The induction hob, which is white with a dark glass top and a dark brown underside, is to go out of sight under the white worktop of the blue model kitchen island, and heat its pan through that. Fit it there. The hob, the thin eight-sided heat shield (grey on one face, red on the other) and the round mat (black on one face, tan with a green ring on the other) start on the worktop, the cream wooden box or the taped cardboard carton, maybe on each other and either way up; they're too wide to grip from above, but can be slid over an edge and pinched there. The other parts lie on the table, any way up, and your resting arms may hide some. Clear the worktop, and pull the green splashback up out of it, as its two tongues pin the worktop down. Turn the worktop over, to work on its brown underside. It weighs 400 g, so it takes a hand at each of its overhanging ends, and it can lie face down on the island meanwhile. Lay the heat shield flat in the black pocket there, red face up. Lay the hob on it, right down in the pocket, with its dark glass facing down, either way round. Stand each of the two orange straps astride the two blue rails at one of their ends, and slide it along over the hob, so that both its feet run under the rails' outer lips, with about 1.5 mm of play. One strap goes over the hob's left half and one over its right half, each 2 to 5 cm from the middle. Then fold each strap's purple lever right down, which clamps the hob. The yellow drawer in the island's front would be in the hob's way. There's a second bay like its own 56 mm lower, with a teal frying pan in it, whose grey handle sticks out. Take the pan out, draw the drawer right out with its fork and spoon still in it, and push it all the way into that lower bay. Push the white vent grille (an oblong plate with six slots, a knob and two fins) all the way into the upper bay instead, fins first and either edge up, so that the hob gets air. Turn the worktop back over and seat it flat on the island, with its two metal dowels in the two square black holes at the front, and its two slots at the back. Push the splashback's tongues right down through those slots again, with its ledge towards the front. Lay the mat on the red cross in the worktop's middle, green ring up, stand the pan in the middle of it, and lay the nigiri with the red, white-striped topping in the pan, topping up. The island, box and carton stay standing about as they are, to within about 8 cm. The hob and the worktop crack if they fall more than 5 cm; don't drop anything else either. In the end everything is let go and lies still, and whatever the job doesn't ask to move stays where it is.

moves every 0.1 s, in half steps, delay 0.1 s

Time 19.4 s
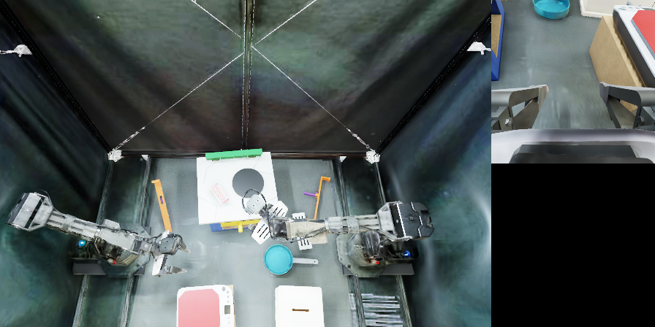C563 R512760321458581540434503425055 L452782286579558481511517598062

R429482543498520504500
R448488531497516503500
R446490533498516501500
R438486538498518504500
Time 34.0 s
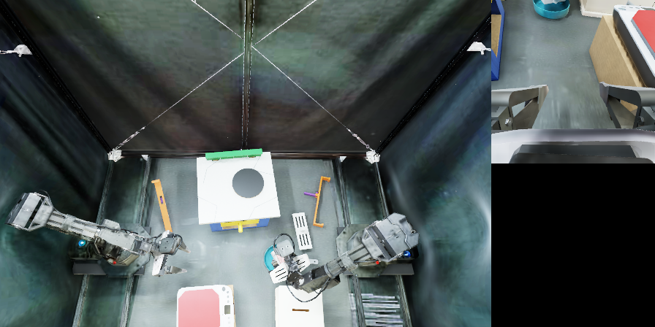C563 R536799294473581553409497458036 L452782286579559481511517598062

R508506503
R508508503
R508508503
R508508503
R508508503
R508508503
R507506502
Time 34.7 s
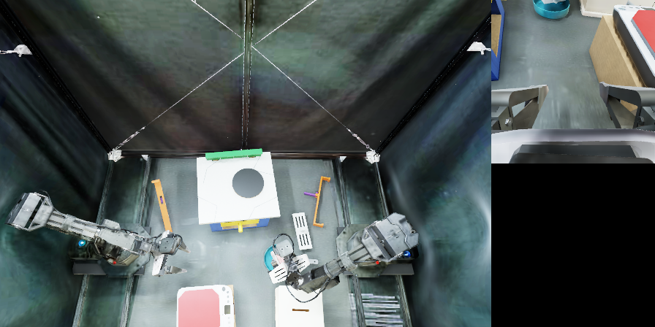C563 R536799294474580553409498459036 L452782286579559481511517598062

R506506500
R506504500
R503502500
R503502500
R503502500
R503502500
R504502499
R503502500
R503502500
R503502500
R503502500
R503502500
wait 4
R501512502
R501522502500496500490
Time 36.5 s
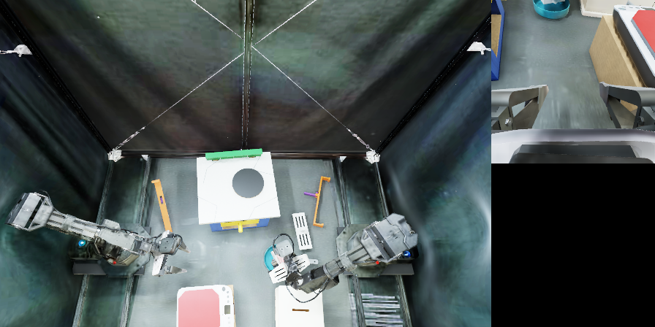C563 R537800295474580554409499459036 L452782286579559481511517598062

R501524502
R500518500
R498514501
R498514501499500498490
